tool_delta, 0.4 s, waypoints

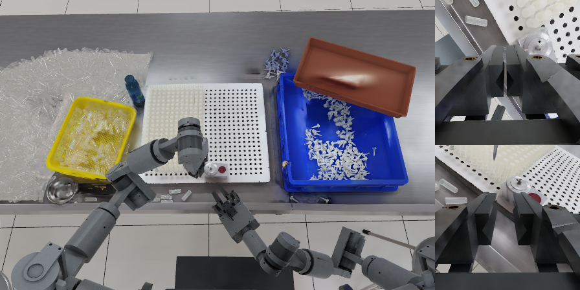R -17 1131 336, -40 54 74, 78 -22 58, 17. L -86 1097 405, 1 100 1, 48 -1 88, 2. Camera 1271, -2 91 42, 100 2 0

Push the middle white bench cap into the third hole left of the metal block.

R457583451492449538501 L509497514498503533498
